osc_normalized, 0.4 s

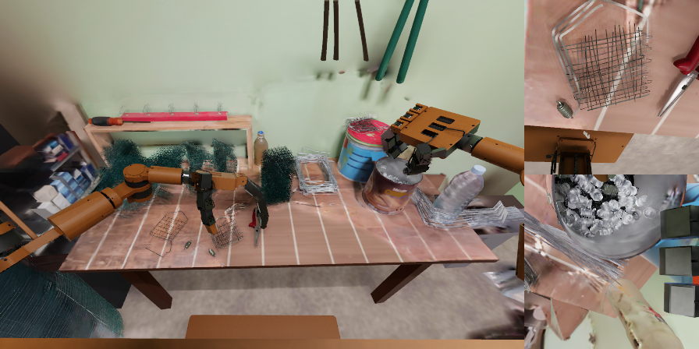R 609 -466 189, -4 -35 -94, -92 39 -11, 61, tips -132 -49 135, -161 -117 133, -139 -146 129, -116 -172 117. L 437 113 92, -70 18 -69, 52 -52 -68, 115, tips -130 41 142, -208 171 111, -182 201 108, -152 223 93. Base. Head 0 43. Camera 84 2 627, 73 0 -68, 0 -100 0

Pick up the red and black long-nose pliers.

[0.000, 0.000, 0.000, 0.000, 0.000, 0.000, -0.06, 0.000, 0.000, 0.000, 0.000, 0.000, 0.000, 0.000, 0.000, 0.000, 0.000, 0.000, 0.000, -0.123, 0.016, -0.007, 0.000, 0.000, -0.066, -0.88, 0.000, 0.000, 0.000, 0.000, 0.000, 0.000, 0.000, 0.000, 0.000, -0.006, 0.006, 0.001, 0.000, 0.000, -0.001, 0.000, 0.000]
